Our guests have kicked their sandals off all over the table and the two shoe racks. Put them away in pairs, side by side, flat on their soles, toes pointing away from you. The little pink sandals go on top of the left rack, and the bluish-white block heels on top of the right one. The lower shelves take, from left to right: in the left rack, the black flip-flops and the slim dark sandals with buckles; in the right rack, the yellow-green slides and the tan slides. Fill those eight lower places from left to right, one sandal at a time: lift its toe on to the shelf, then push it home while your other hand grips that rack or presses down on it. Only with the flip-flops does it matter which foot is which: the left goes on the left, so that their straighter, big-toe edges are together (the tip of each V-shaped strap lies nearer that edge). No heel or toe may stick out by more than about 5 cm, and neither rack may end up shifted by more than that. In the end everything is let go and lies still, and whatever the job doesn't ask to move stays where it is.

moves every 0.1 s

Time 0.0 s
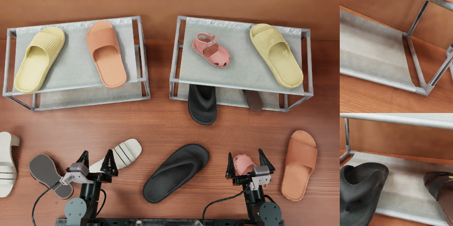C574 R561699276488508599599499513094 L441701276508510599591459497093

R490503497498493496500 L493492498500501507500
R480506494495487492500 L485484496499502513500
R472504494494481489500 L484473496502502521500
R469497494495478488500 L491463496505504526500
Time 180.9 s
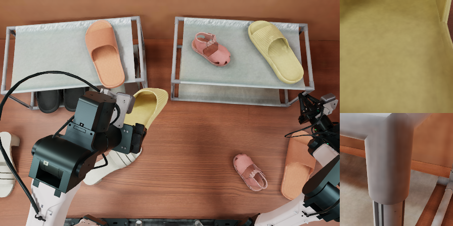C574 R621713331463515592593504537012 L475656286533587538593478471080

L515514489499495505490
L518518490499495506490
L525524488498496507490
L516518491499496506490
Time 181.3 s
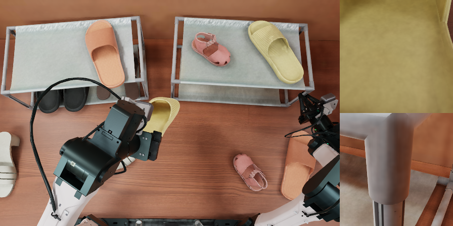C574 R621713331463515592593504537012 L484661282531589534593479470080

L515521496500495507490
L518527500500495507490
L525533499499495508490
L516528499499495508490
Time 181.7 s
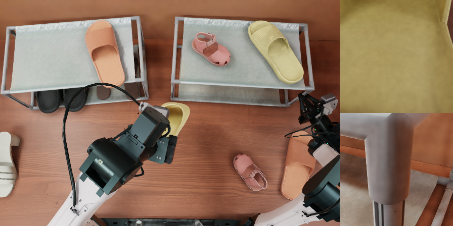C574 R621713331463515592593504537012 L493668281529590532593480470080

L515528502501494507490
L517528505503494507490
L522534505503495507490
L513530504502495508490
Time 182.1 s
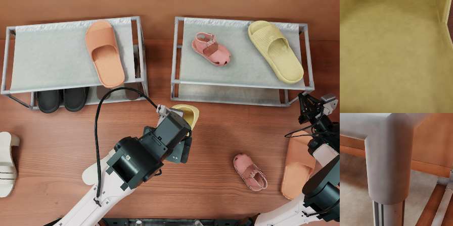C574 R621713331463515592593504537012 L502676282527591533594482471080

L511530506504494507490
L513531509506493507490
L517536510506493507490
L509532506504494508490
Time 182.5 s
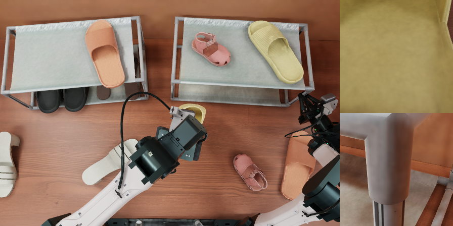C574 R621713331463515592593504537012 L509685285525590536595484474080

L506532509506493507490
L508532513509493506490
L510537515510492507490
L503533509507493508490
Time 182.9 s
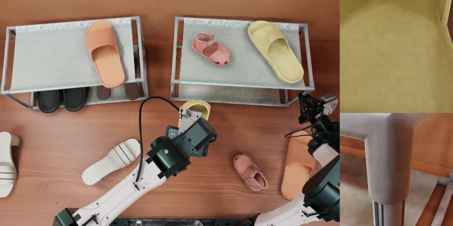C574 R621713331463515592593504537012 L515694289524588541596485476080

L499533511508492508490
L500532517511490507490
L501538520513489507490
L496534512510491509490
